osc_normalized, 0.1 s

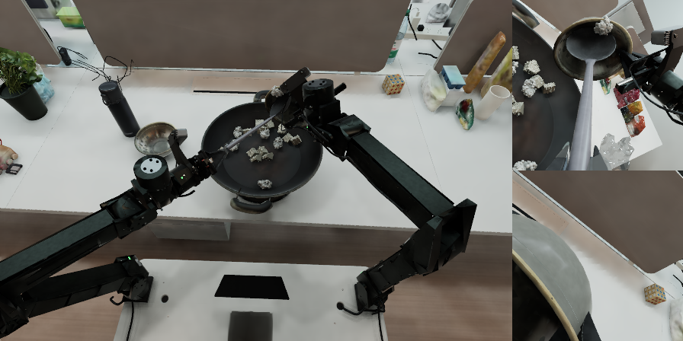R 432 -143 305, 93 1 -38, 25 -78 57, 5. L 255 72 284, 72 -68 -12, -33 -48 81, 15. Camera -178 -34 855, 56 4 -83, 4 -100 -2

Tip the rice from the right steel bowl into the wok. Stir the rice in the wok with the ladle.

[-0.002, 0.000, 0.000, -0.003, -0.002, -0.005, 1.00, -0.021, 0.033, 0.021, -0.006, -0.004, 0.011, 1.00]
